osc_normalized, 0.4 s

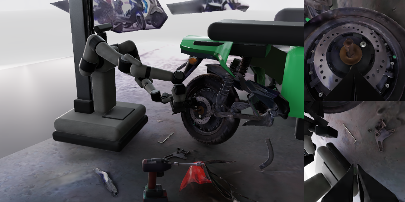R 498 -99 304, -28 54 -80, 47 -65 -60, 7. L 547 132 256, 88 23 -42, -45 8 -89, 0. Camera 927 -1647 956, -33 88 -34, 94 35 0

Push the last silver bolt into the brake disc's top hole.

[0.000, 0.000, 0.000, 0.000, 0.000, 0.000, 1.00, 0.033, 0.030, 0.017, 0.000, 0.000, 0.000, 1.00]
